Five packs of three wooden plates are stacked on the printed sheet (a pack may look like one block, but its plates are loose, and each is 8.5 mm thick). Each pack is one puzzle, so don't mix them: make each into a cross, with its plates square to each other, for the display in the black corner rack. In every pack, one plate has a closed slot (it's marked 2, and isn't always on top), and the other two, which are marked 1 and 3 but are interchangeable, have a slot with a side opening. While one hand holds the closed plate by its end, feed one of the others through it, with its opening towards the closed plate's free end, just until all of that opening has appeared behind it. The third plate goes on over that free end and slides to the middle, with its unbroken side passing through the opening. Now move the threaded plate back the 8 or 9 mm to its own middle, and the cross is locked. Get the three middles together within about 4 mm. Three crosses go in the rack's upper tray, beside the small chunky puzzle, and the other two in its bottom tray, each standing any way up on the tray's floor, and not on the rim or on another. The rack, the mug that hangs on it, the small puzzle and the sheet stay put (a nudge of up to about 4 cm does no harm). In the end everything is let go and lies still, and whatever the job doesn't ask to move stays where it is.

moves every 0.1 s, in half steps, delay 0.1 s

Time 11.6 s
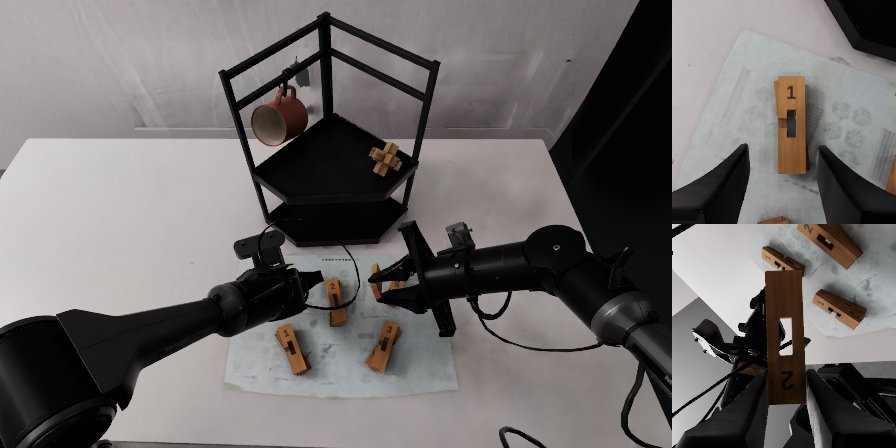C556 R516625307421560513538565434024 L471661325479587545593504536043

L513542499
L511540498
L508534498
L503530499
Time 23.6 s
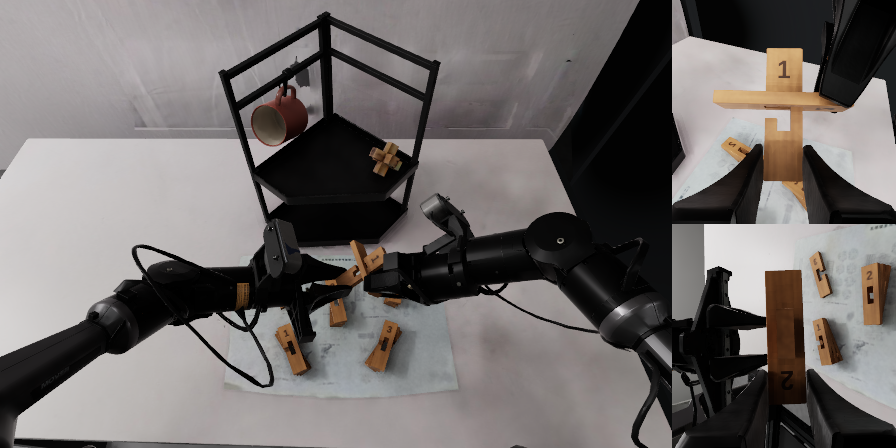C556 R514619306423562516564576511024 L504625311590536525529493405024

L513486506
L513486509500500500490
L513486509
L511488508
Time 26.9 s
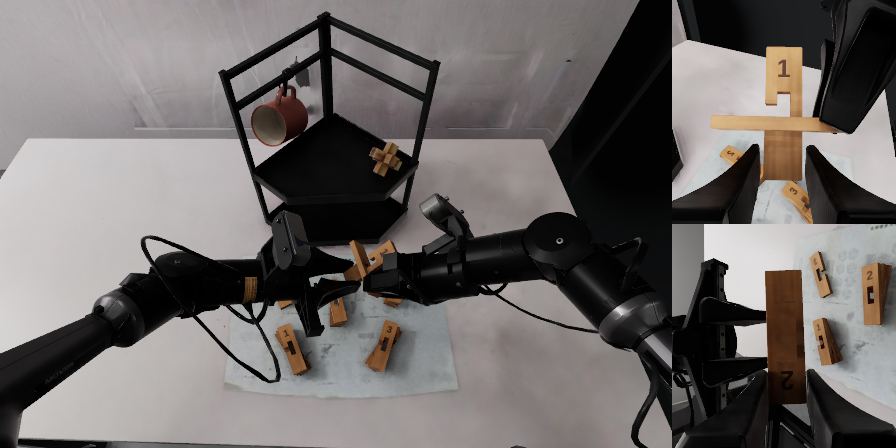C556 R514619306423562516564576511024 L507624311590536524528493404039

hold
L501496503
L499498504
L499498504
L501498503
L493494500
L486492500
L453502497497490501500
L425516492494480501500
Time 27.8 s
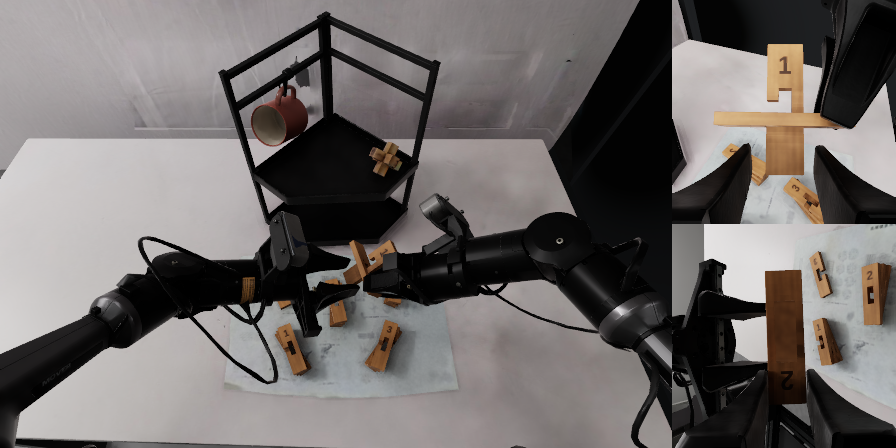C556 R514619306423562516564576511024 L504623312589536526530495405040

R509516504524502483490 L427538507482454505500
R518532505548504465490 L441552525473432508500
R527530514570502456490 L448558547466414510500
R534518521577502456490 L442564559460406511500
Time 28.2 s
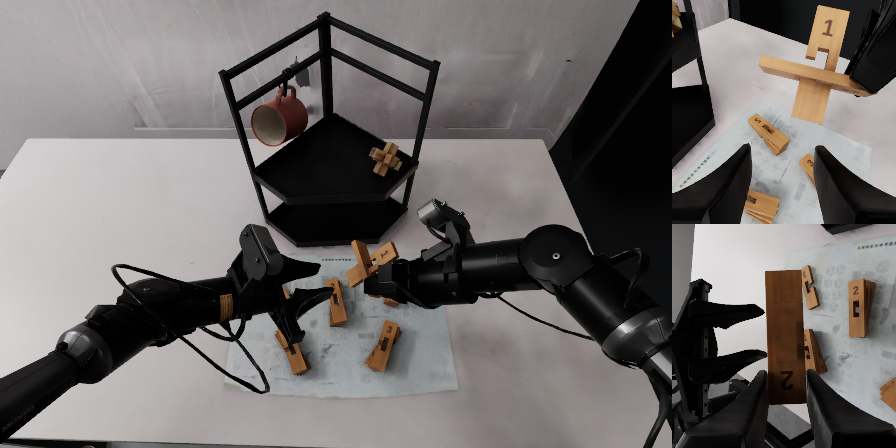C556 R515622306430566526571567521024 L495629313579543543552489415040

R538502533582500459490 L440566555456406514500
R542494541585500462490 L440568548455408515500
R544486545587498466490 L444566539454410517500
R543480547589498467490 L445568530451410517500
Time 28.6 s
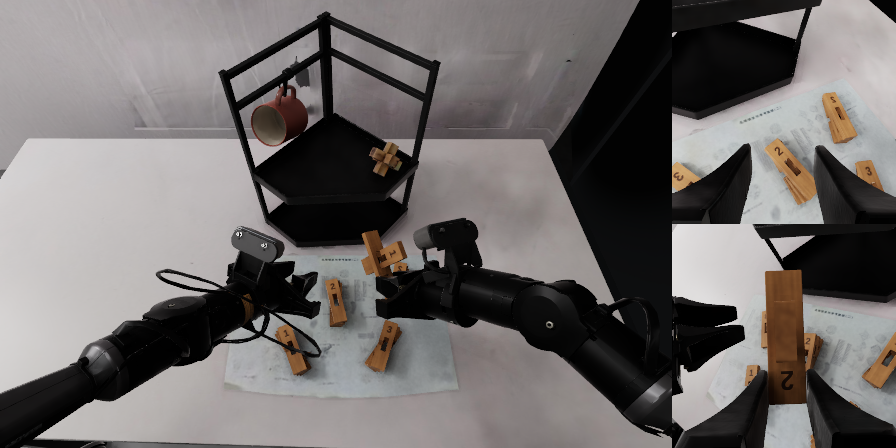C556 R520623311444562555583534545024 L486639322546561565588481456040

R536476540591492468490 L447566519450412519500
R528472529591486468490 L448566512450412519500
R516466516590478472490 L455566505450412519500
R505462506590472472490 L458566500451412522500
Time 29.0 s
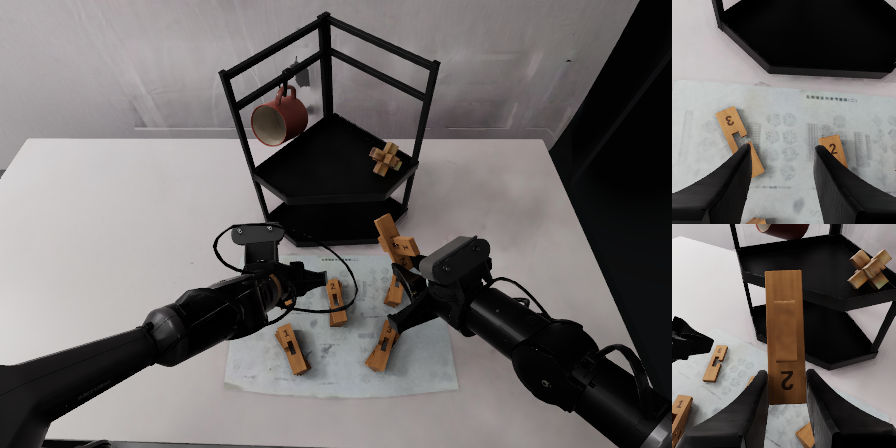C556 R527621317450536579582488557024 L477650327502582557598489514040

R495462494585466476490 L471586492459430517500
R494464488582464477490 L480604484468448514500
R496478481571460481490 L486578485480470508500
R495496475561456482490 L493540493491484503500
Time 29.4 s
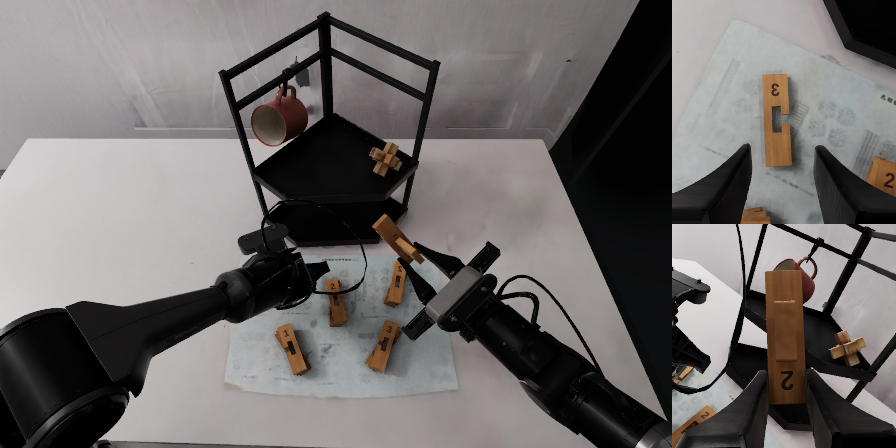C556 R528615318439507579567452556024 L474664325479591536589503545040

R493506475537468489490 L498512499497492501500
R490504479516480494490
R495504489506492499490 L498504499
R499506494 L498504499
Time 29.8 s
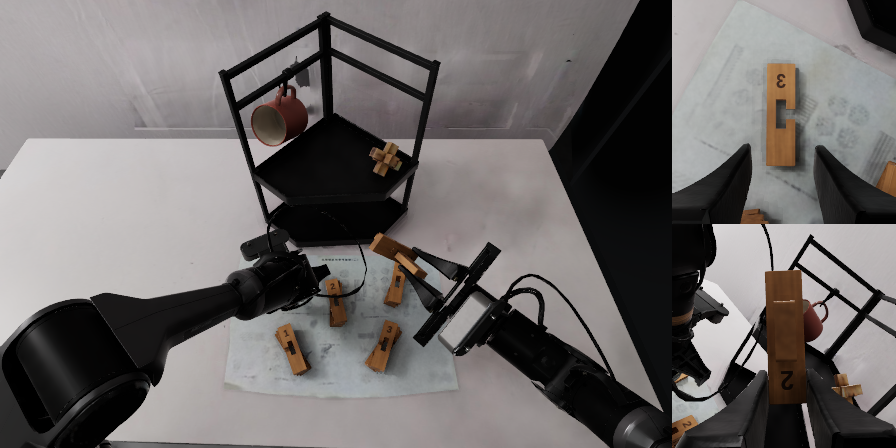C556 R527615315429498570557440557024 L474665325478591535588503547040

R499506497 L497504498
R499508497
R499506497
R499504497
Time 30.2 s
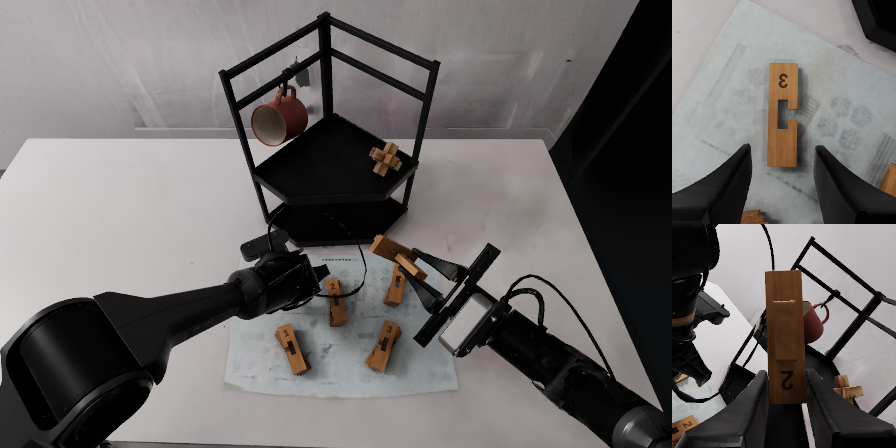C556 R527616315428498569557440557024 L474665325478591535588503548040

hold
hold
hold
L500516500
L500530500
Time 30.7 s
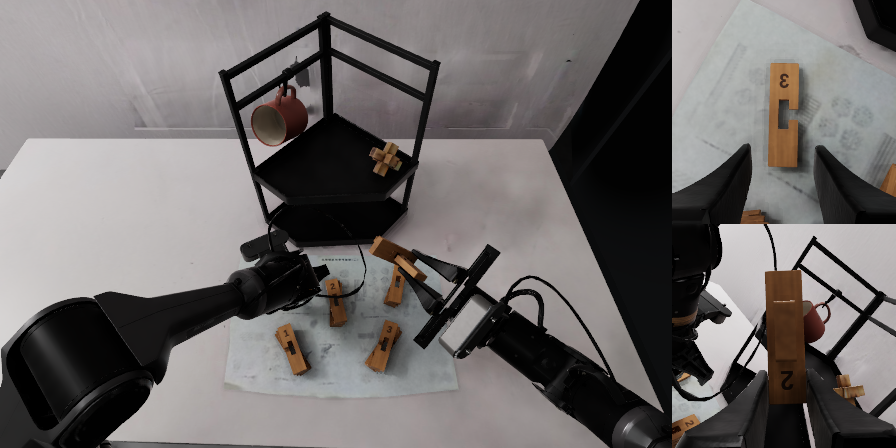C556 R527616315428498569557440557024 L474666325477591534587504548040

L502534501
L502532501
L501528503
L501524503
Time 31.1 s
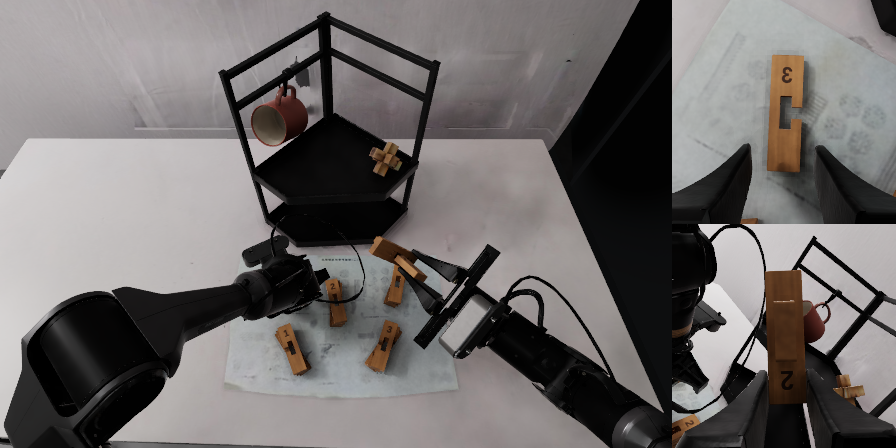C556 R527616315428498569557440557024 L474670325477591534587504550040

L500522500
L500520500
L500518500
L500520500
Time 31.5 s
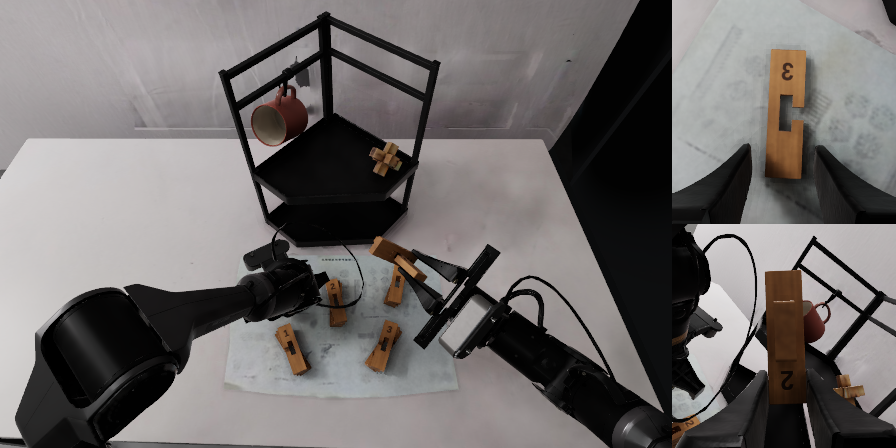C556 R527616315428498569557440557024 L473674325477591534586504550040

L501516498
L501510498
L501504498
hold
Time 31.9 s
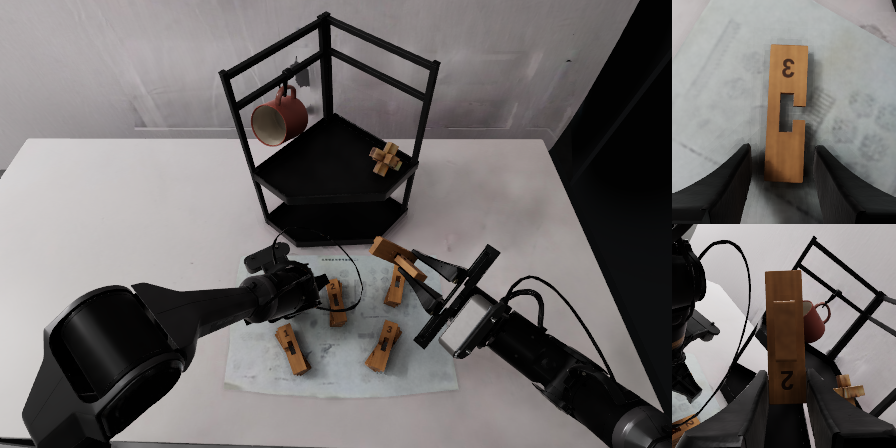C556 R527616315428498569557440557024 L473675325477591534586504550040

hold
hold
hold
hold
hold
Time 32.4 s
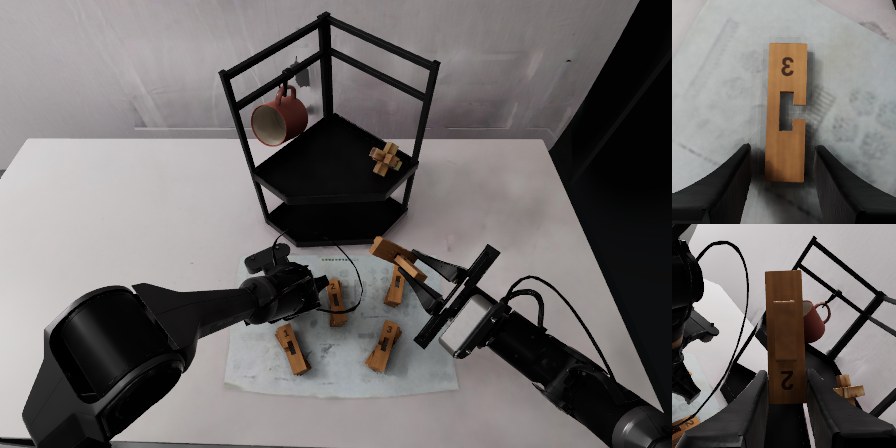C556 R527616315428498569557440557024 L473676325477591534587504549040

hold
L502500501500502500472
L502500501500502500472
L500500500500500500485
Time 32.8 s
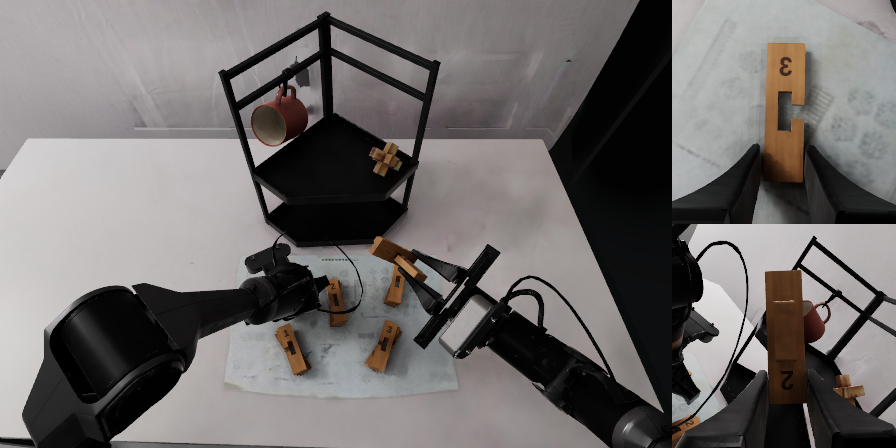C556 R527616315428498569557440557024 L474676325477591535587503548025

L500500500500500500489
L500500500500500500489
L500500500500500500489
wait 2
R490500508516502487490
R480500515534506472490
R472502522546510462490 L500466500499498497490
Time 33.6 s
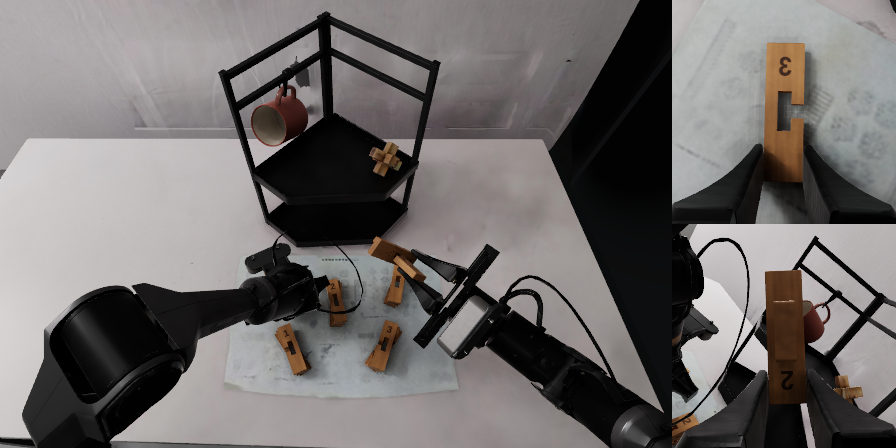C556 R525617315428498569552433553024 L474676325477591535588503548025

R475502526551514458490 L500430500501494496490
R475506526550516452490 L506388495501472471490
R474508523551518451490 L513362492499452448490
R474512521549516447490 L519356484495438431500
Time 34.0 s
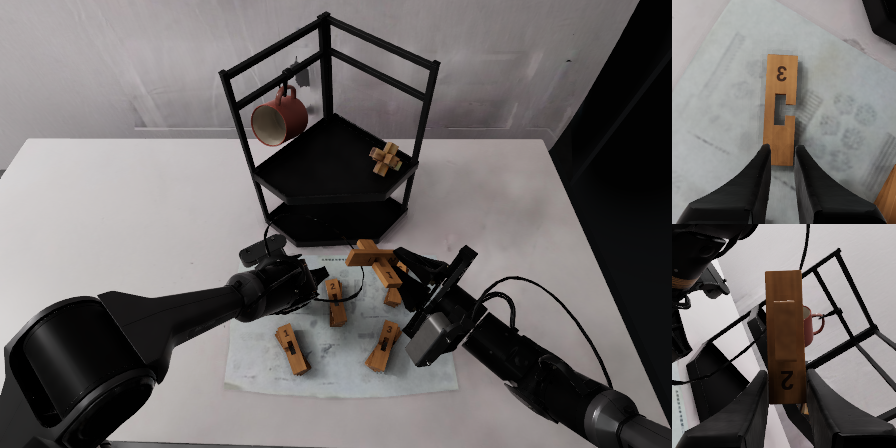C556 R521619317430497571536412532024 L474665324482592534584496554014

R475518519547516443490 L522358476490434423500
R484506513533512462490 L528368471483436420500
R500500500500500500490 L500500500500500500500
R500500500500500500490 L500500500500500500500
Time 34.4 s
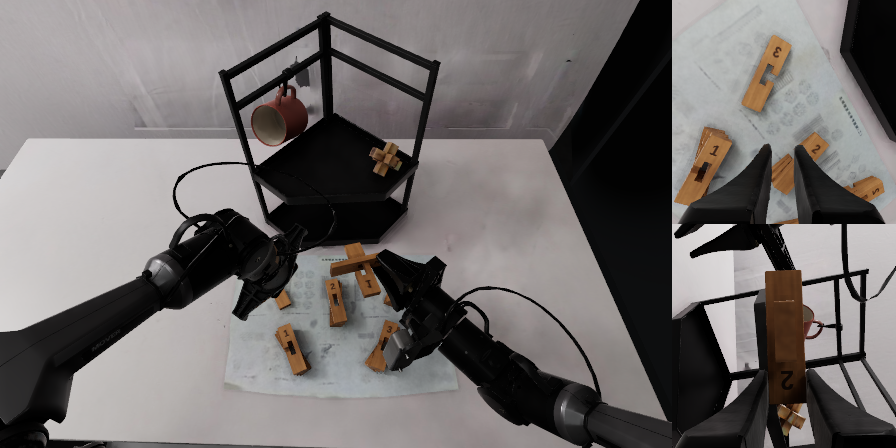C556 R517623319434500575510401510024 L477644321508596527553473580014

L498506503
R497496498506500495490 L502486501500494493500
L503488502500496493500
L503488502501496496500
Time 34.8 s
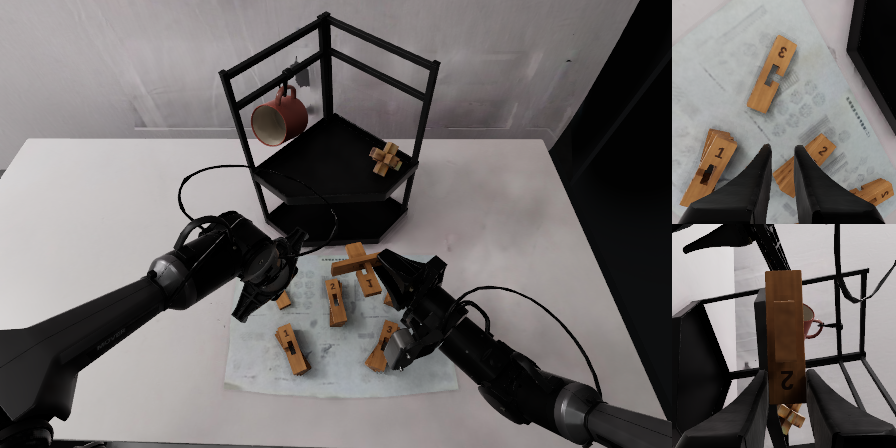C556 R517623319433500575510401509024 L476647321504596528558475578014

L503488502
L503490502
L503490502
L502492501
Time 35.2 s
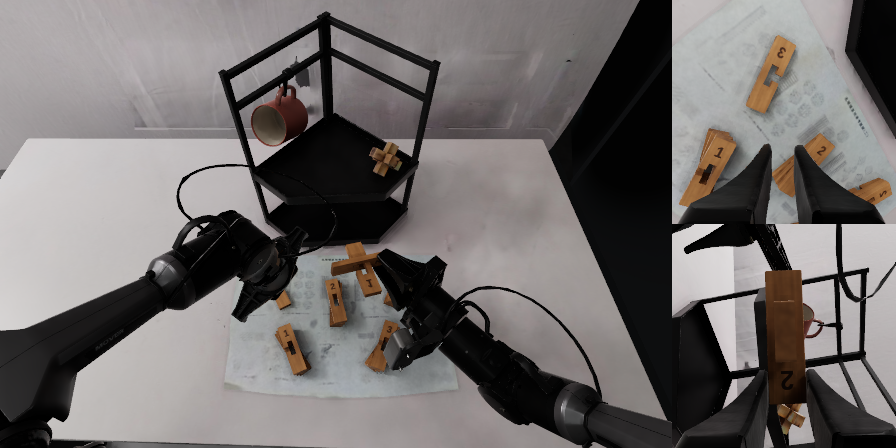C556 R517623319434500575510401509024 L476646321505596528558474578014

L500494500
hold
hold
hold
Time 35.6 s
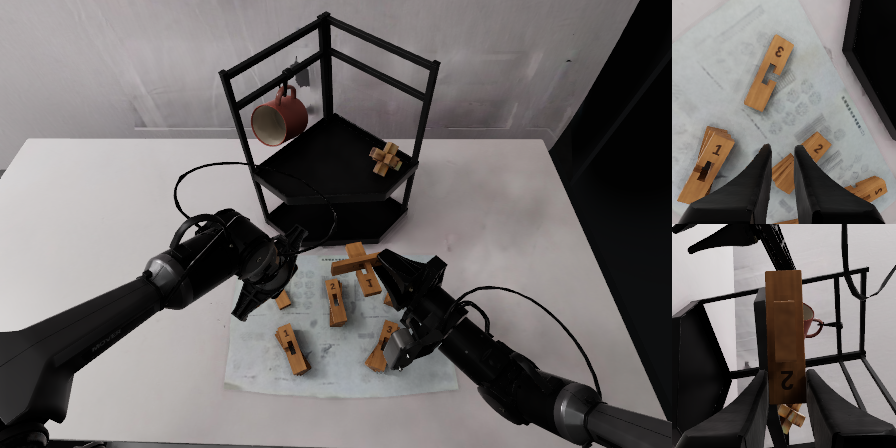C556 R517623319434500575510401509024 L477645321505596528557474578014

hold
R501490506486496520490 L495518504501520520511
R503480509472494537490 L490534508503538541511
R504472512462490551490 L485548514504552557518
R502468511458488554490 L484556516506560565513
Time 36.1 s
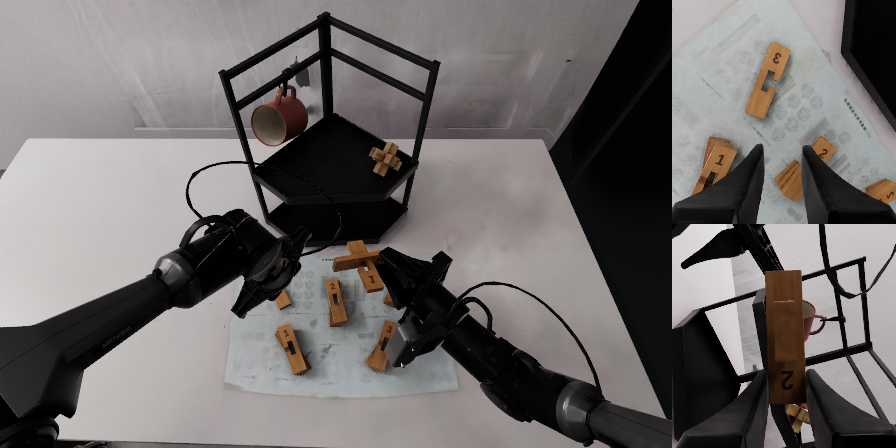C556 R518622320433499574525406522024 L476648323496595530570481569030

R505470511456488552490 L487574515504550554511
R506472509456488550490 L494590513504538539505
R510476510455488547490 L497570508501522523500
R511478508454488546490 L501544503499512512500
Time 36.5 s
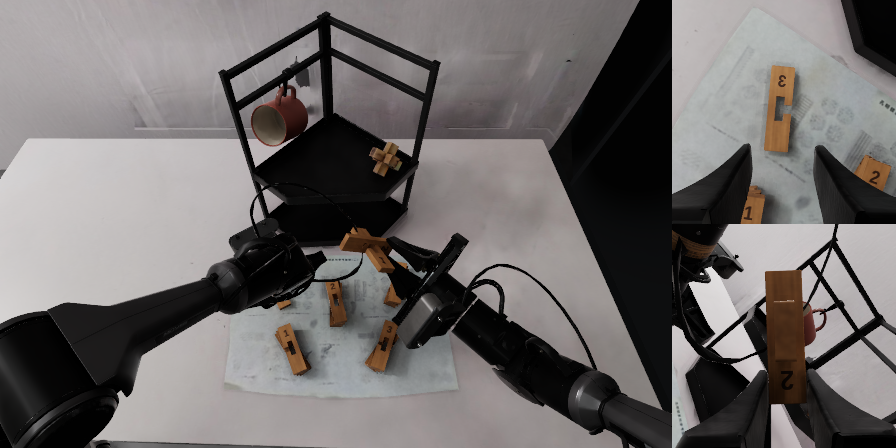C556 R520618322430498572549426545024 L474660324480592534586499552040

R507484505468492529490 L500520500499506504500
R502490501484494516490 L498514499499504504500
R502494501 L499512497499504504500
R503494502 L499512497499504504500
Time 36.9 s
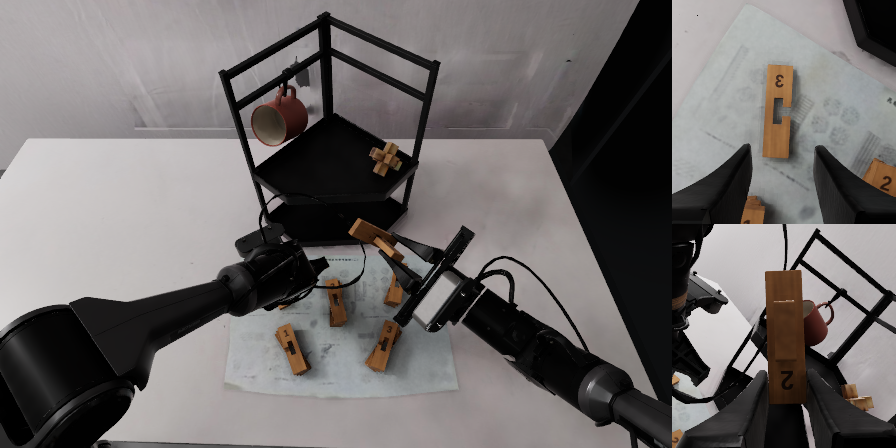C556 R521617322428498570556440557024 L474661325480592534586500551040

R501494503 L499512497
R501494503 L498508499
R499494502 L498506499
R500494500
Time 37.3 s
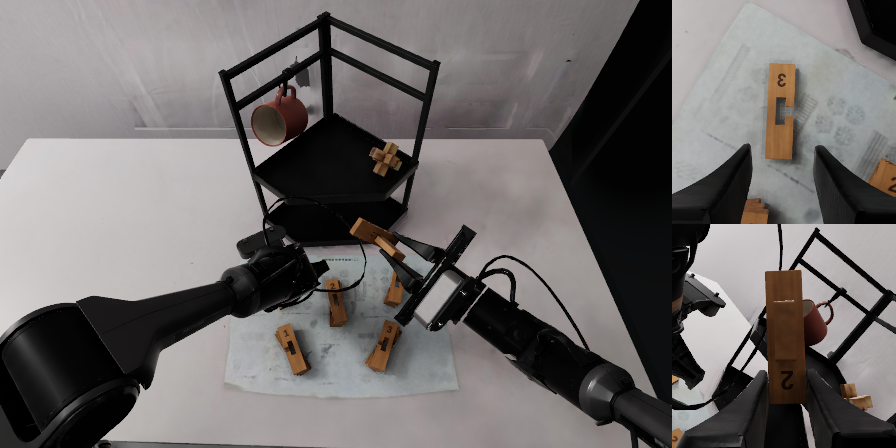C556 R521617323428498569556440557024 L474662324479592534587502550040

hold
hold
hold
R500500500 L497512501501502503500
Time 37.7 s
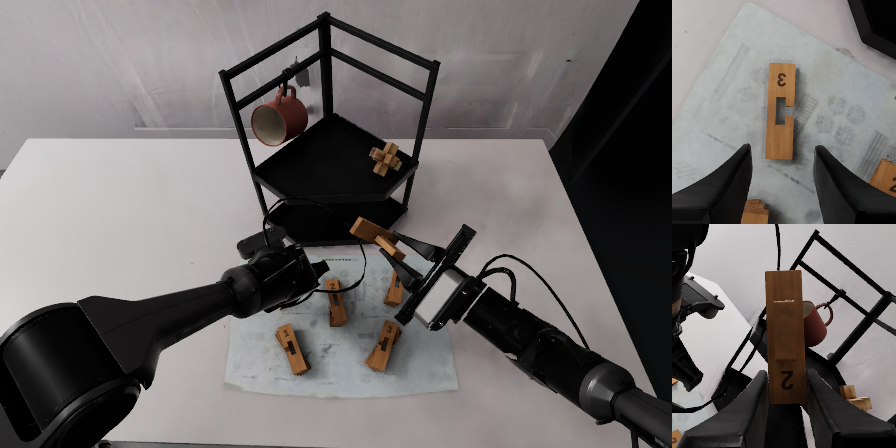C556 R521616323428498569556440557024 L474662324479592534587502549040

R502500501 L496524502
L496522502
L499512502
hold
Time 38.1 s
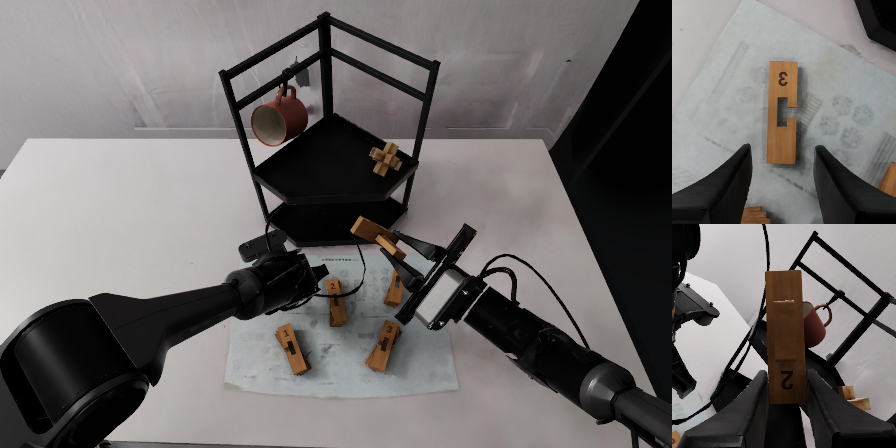C556 R521616323428498569556440557024 L474665325479591535588502548040

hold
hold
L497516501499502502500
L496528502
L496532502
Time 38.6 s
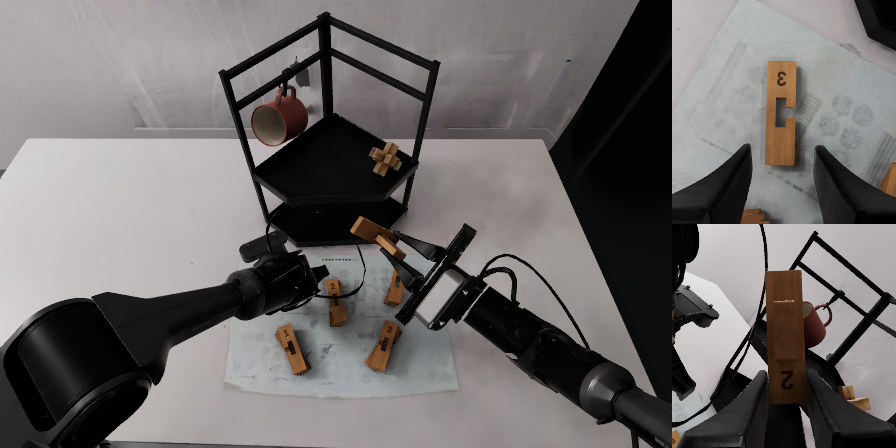C556 R521616323428498569556440557024 L473667325478591534588504548040

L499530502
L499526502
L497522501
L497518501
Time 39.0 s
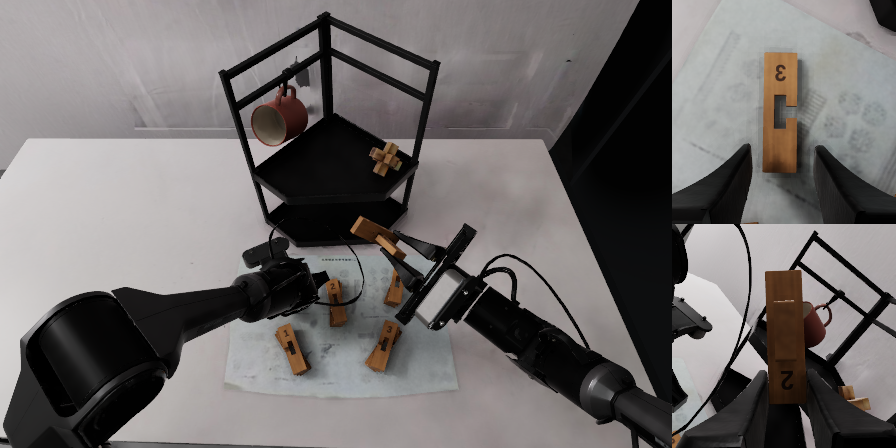C556 R521616323428498569556440556024 L474672325478591535588503547040

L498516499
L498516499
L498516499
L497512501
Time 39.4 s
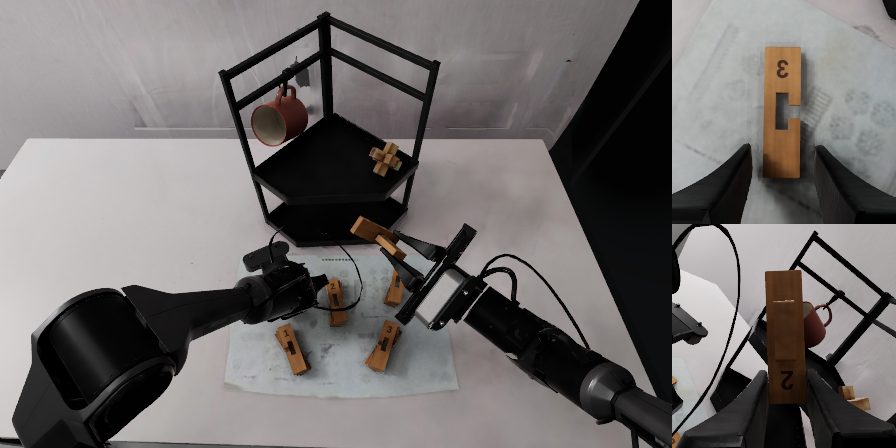C556 R521616323428498569556440557024 L473675325478591535588503547040

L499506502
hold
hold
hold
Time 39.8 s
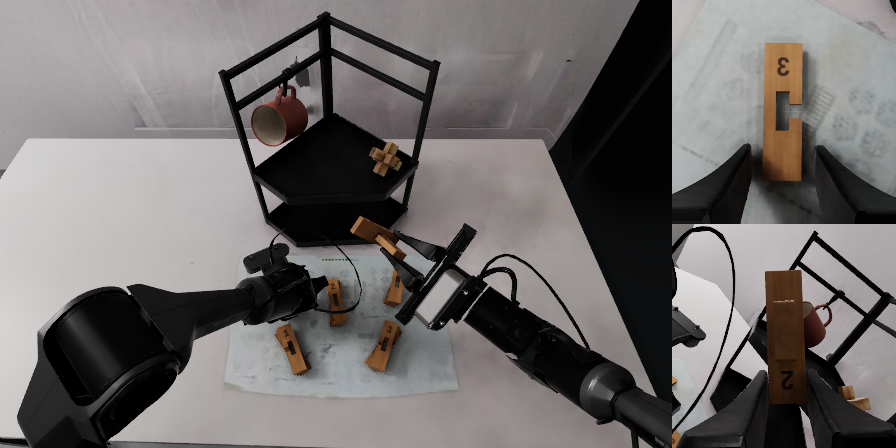C556 R521616323428498569556440557024 L473676325478591535588503547040

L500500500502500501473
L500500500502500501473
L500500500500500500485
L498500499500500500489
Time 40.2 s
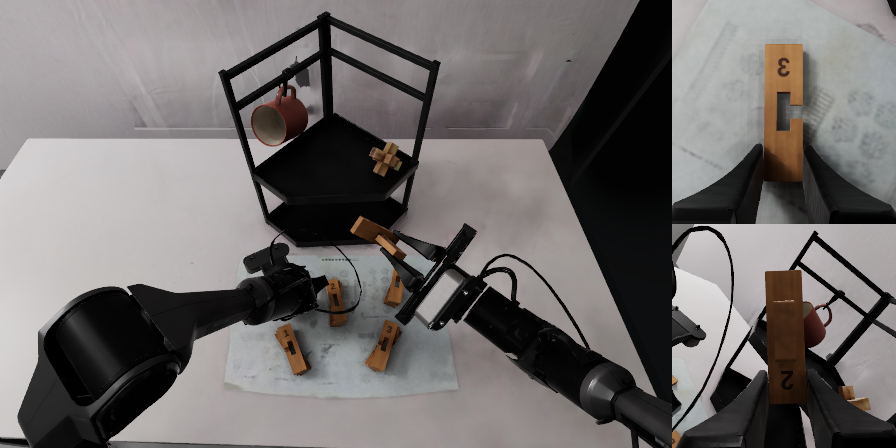C556 R521616323428498569556440557024 L473675325478591535588503547024

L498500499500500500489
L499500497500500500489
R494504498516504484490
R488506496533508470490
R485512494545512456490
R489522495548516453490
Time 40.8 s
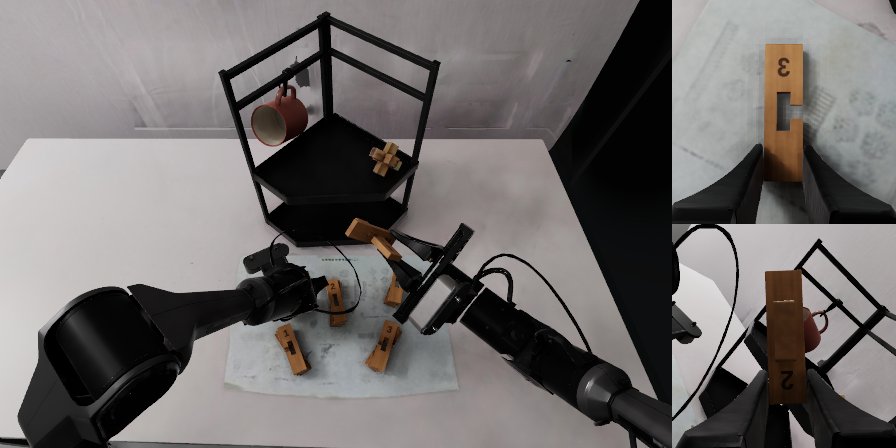C556 R519615322428496570551429548024 L473676325478591535588503547024

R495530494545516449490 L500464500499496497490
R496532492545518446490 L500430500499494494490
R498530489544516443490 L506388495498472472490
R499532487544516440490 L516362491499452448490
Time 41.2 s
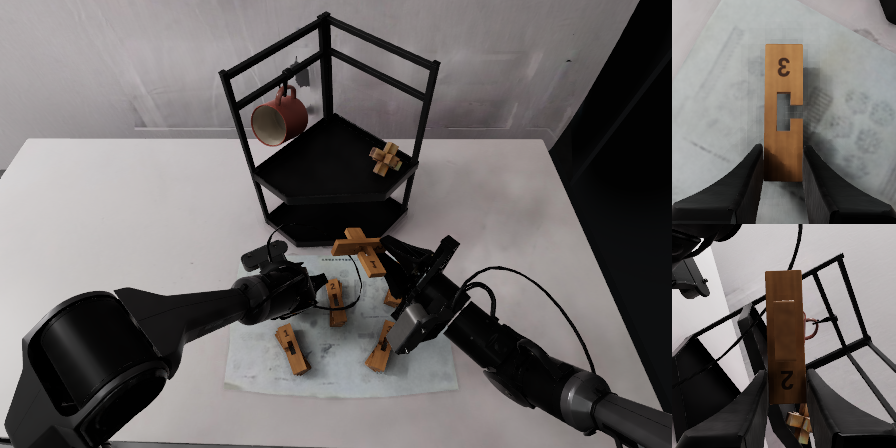C556 R517619321432496574527406519024 L473668324480592534586500550024

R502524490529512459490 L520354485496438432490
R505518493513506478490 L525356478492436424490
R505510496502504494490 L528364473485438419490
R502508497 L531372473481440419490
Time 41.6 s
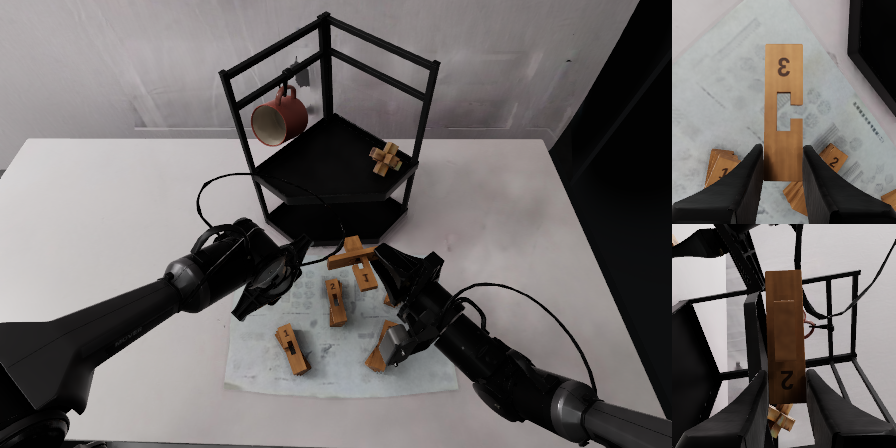C556 R516620320434498575510401506024 L476645321506596529556473578024

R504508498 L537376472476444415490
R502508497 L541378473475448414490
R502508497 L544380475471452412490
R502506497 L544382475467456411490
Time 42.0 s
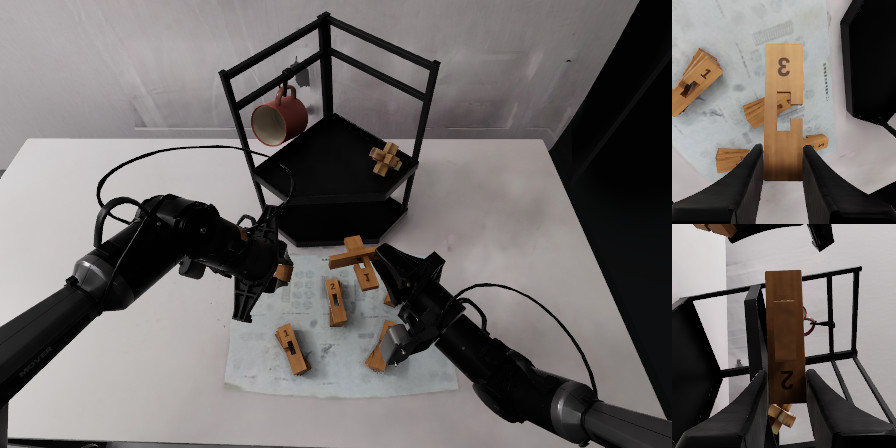C556 R517621320435498576510401506024 L481628317541589523514470594024

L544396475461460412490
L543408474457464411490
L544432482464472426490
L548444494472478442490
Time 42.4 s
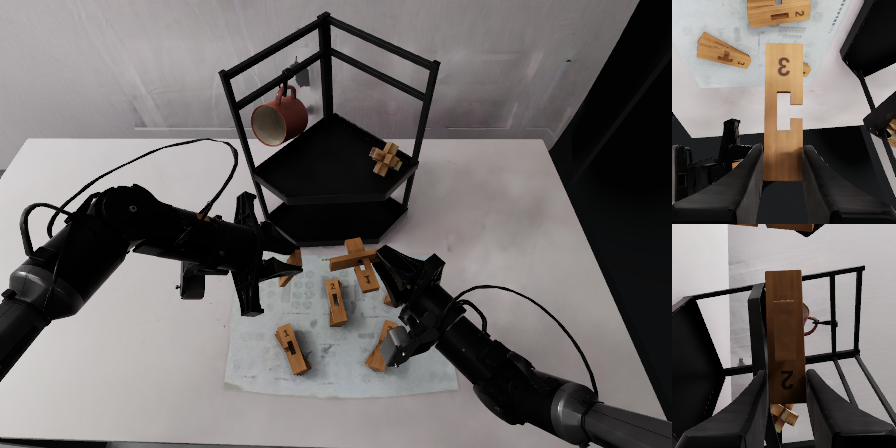C556 R517622319436499576510401507024 L487615314572567519481493598024

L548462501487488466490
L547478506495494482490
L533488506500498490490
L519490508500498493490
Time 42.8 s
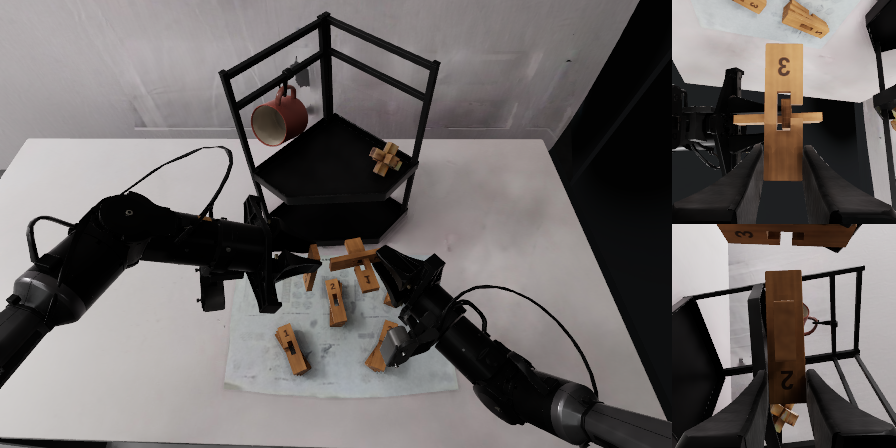C556 R517622319436499576510401507024 L494612313579558518476502597024

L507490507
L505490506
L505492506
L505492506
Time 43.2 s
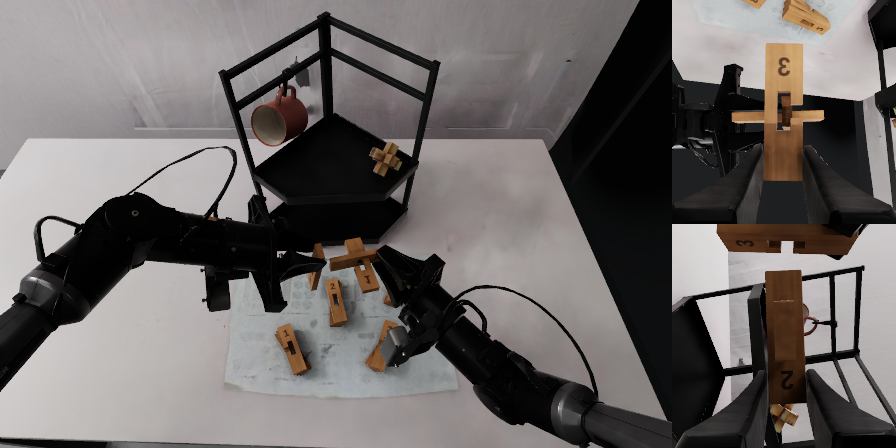C556 R517622319436499576510401507024 L494612313580557518476502597024

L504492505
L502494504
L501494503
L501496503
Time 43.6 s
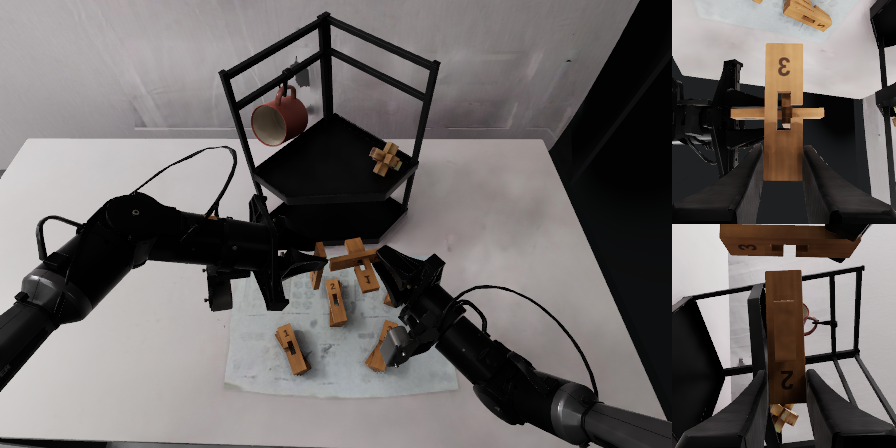C556 R517622319436499576510401507024 L495611314580556519475503597024

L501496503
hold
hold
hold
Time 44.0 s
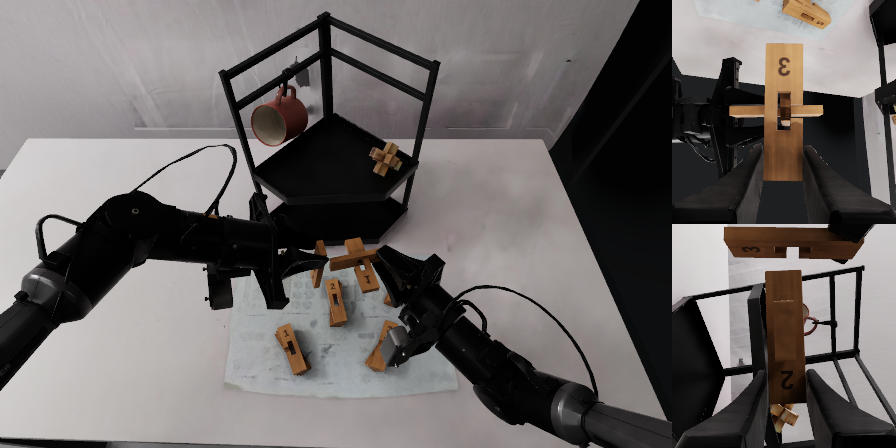C556 R517622319436499576510401507024 L495611314581556519475503597024

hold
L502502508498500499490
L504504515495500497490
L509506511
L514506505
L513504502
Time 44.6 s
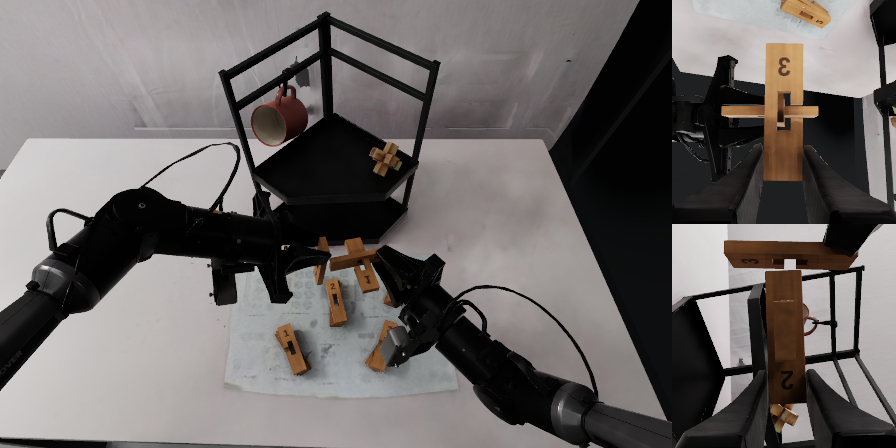C556 R517622319436499576510401507024 L496612316581556518475505597024

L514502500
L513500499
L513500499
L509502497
